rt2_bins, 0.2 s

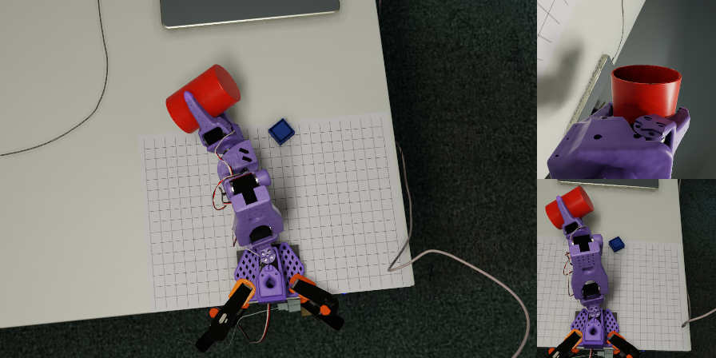R 254 69 87, 96 25 -8, -4 44 89, 72. Camera -105 12 1219, 19 -2 -98, -10 -99 0

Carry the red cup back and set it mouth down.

0 119 153 127 73 115 159 186
